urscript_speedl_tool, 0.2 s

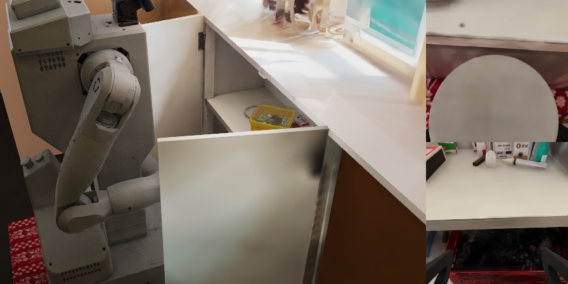R 147 1078 1338, 86 37 35, 36 2 -93, 88. L -6 1529 1682, 64 69 33, 45 1 -89, 66. Camera 1613, 0 56 83, 100 0 0

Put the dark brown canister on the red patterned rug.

speedl(in_tool([0.000, 0.000, 0.000, 0.00, 0.00, 0.00]), a=5) # right
rq_move(5) # right
speedl(in_tool([-0.001, 0.002, 0.004, 0.00, 0.00, 0.00]), a=5) # left
rq_move(84) # left
